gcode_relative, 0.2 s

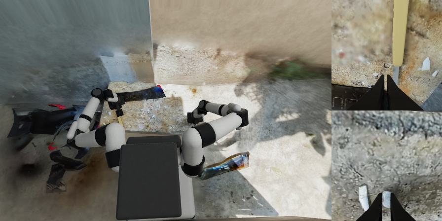R 325 -252 17, 0 0 -100, 8 100 0, 9. L 421 268 85, 0 3 -100, -33 94 3, 3. Camera -180 -23 1201, 46 -3 -89, -4 -100 1

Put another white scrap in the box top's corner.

T1 G91 G1 X-1.1 Y-1.0 Z-0.6 A-0.2 B0.2 C0.0 S5.2
T2 G91 G1 X0.0 Y0.0 Z0.0 A0.0 B0.0 C0.0 S3.6
